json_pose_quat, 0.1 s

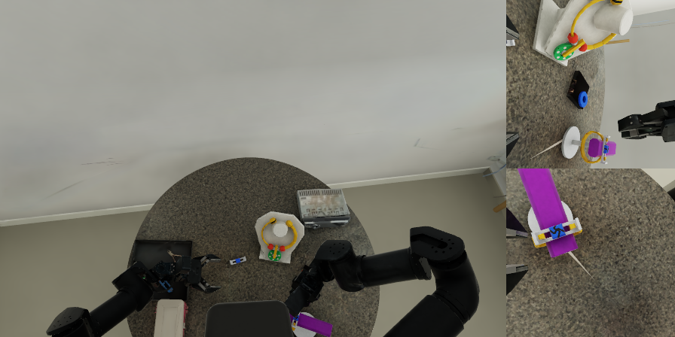R 229 -173 172, -22 18 -96, 66 75 -2, 27. L 329 86 114, 0 -94 -34, -100 0 0, 87. Camera 48 -6 1388, 48 -3 -88, -4 -100 1
{"right": {"position": [0.229, -0.173, 0.172], "rotation": [0.137, -0.349, -0.926, -0.043], "gripper": 0.027}, "left": {"position": [0.329, 0.086, 0.114], "rotation": [0.406, 0.579, -0.578, 0.406], "gripper": 0.087}}

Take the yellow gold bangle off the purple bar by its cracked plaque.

{"right": {"position": [0.223, -0.176, 0.170], "rotation": [0.159, -0.307, -0.937, -0.041], "gripper": 0.028}, "left": {"rotation": [0.407, 0.580, -0.578, 0.406]}}
